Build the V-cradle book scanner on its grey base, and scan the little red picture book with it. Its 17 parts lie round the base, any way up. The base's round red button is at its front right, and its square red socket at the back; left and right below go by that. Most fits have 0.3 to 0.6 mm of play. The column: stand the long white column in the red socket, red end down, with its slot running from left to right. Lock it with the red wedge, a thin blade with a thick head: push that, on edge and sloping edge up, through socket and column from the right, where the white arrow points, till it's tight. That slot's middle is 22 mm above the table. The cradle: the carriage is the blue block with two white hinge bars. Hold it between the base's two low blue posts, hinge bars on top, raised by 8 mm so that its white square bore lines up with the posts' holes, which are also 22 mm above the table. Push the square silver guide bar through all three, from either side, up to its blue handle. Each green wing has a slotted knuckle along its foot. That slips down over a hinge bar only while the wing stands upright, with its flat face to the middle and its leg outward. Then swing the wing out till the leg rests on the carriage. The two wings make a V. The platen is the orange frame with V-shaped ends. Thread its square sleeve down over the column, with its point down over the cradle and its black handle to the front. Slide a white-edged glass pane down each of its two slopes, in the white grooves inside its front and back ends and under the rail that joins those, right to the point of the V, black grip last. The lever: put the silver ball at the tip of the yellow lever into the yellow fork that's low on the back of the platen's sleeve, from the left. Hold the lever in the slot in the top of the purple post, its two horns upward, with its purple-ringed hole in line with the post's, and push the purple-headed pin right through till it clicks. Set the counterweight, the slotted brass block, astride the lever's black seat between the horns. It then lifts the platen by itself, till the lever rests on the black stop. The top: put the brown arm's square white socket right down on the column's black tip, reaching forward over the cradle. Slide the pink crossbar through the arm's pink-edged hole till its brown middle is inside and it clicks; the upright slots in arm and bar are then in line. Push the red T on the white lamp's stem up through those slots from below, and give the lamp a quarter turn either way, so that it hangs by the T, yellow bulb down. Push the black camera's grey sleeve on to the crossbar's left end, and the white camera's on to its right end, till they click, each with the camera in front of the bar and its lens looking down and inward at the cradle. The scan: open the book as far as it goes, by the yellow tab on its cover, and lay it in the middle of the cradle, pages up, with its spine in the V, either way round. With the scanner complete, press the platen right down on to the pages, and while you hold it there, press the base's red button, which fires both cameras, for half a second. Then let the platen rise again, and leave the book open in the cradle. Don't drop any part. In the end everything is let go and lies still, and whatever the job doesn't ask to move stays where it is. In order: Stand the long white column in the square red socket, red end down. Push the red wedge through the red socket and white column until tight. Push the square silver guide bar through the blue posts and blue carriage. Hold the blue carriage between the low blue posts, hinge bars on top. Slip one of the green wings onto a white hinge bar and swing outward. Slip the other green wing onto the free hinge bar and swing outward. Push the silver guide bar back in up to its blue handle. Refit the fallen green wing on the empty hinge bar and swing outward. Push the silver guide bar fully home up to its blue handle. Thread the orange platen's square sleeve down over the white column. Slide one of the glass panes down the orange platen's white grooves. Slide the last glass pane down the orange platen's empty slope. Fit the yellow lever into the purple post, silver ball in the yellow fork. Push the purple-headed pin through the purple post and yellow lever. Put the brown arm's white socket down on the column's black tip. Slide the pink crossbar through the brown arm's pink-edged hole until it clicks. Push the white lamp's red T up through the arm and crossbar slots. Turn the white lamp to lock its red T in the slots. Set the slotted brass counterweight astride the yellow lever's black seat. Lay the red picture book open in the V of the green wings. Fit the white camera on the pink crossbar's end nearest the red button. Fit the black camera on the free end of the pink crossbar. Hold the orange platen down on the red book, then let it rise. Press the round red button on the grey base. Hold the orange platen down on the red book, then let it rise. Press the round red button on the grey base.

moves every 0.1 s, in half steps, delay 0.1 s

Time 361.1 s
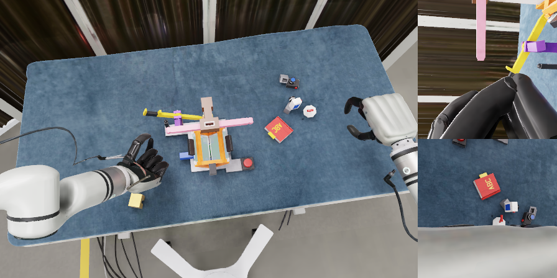C568 R587646321450583525479461589027e625571247 L468647309504510599509599490019e407556250

L486548454460448452500e484512484
L488546450456440448500e482512482
L488540452457436444500e481512479
L489532458459434442500e481512477
L490524466461436444500e483512478
